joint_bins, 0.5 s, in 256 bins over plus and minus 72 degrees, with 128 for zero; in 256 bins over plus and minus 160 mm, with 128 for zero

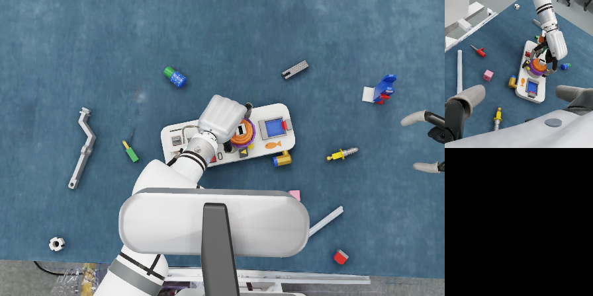R joints 33 -62 -22 -56 -99 102 61, 337 -305 289, -15 86 -49, 85 36 38, 77, tips -4 77 141, -13 143 153, -14 79 81, -30 80 71, -46 83 61. L joints -113 -111 38 -90 3 69 -15, 399 3 66, -16 -48 -86, 94 -34 1, 70, tips 3 76 138, 18 140 150, 18 80 82, 34 81 71, 54 79 71. Camera 199 41 1120, 15 0 -99, 1 -100 0

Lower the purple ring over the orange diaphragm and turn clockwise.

128 128 128 128 128 128 128 213 128 128 128 128 128 128 128 128 128 128 128 128 128 128 128 139 130 145 143 164 128 115 68 128 128 128 128 128 128 128 128 128 128 128 128 128 128 128
